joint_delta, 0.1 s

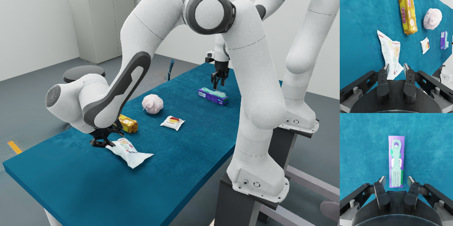R joints 3 -7 2 -160 0 153 -33, 376 -220 103, 0 -1 -100, -13 -99 1, 60. L joints 28 24 12 -114 -32 108 27, 445 489 119, -2 -59 -81, -22 -79 58, 39. Camera -198 980 712, 52 -68 -52, -79 -61 0

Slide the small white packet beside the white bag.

R503432499508508427495501 L458423484405529570532501
